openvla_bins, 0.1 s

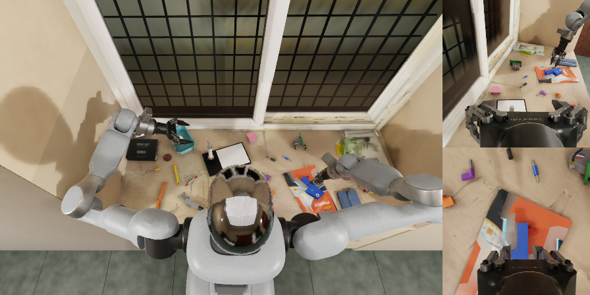R 484 173 1317, -17 33 93, 74 -57 34, 38. L -138 -65 1159, 86 13 50, 21 80 -56, 102. Camera 1309, -2 -50 -86

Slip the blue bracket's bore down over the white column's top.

128 129 130 128 128 128 96 128 128 128 128 128 128 255
